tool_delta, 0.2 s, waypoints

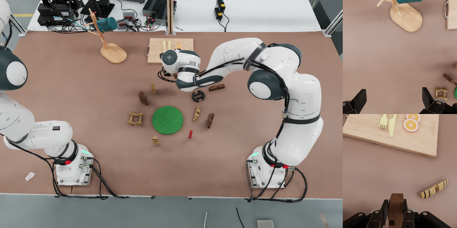R 18 992 768, 9 90 44, 97 -18 16, 28. L -487 627 822, -3 100 -4, 100 2 -5, 90. Camera 1123, -1 90 44, 100 1 0

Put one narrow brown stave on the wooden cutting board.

R531489498498537513473
